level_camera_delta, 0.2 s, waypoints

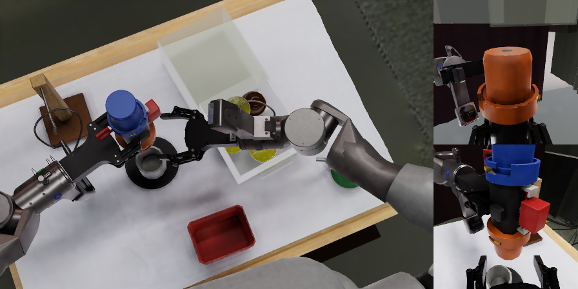R -92 1049 295, -96 28 4, 4 -1 100, 69. L -144 983 298, 79 0 61, -61 0 79, 48. Camera 1214, 0 97 26, 100 0 0

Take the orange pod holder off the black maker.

R467507500499500499501 L500500500500500500486
